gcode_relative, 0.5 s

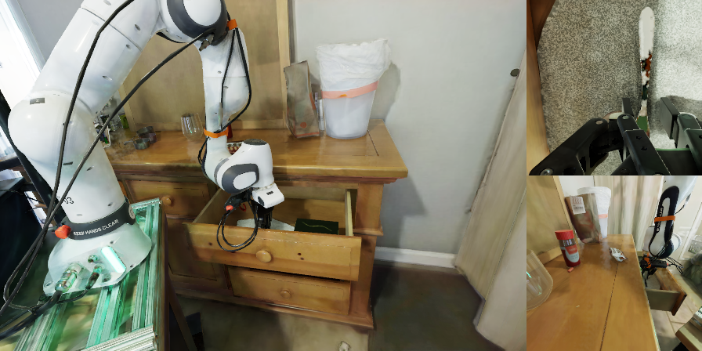R 397 94 -226, 0 0 -100, 56 83 0, 31. Camera 215 -570 368, 25 85 -46, 94 -33 -10

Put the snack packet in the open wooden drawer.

G91 G1 X-10.5 Y-15.1 Z109.6 A0.0 B0.0 C0.0 S29.7
